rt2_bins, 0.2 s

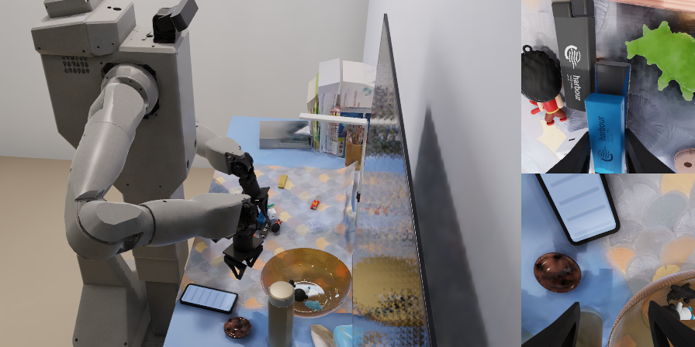R 340 -334 138, 1 0 -100, 51 86 0, 55. L 354 63 26, 32 -6 -95, -93 17 -33, 26. Camera 497 -1544 1304, -7 82 -56, 100 9 0

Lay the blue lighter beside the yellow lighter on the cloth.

0 128 128 128 128 128 128 97 129 129 128 128 129 128 255
